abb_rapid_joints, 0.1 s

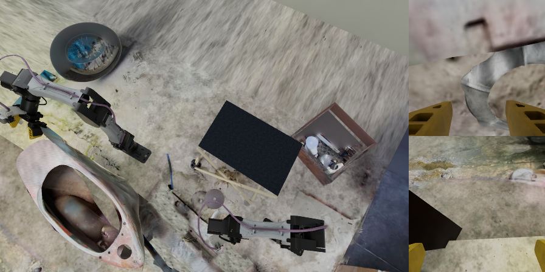R joints -79 92 96 -80 -55 -70, 191 -679 302, 83 2 -56, -1 -100 -5, 94. L joints -66 87 44 -47 1 -45, 90 190 28, 0 -1 -100, -37 -93 1, 45. Camera 175 113 1259, -31 -18 -93, -50 86 0
T_ROB_R: MoveAbsJ [-79.1,91.8,96.1,-80.0,-54.7,-69.6], vmax, fine, tool0;
T_ROB_R: g_MoveTo 94.4;
T_ROB_L: MoveAbsJ [-66.1,86.8,44.1,-46.5,0.5,-44.6], vmax, fine, tool0;
T_ROB_L: g_MoveTo 45.5;

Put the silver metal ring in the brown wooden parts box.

T_ROB_L: MoveAbsJ [-66.2,87.9,42.1,-44.5,0.6,-44.7], vmax, fine, tool0;
T_ROB_L: g_MoveTo 44.8;
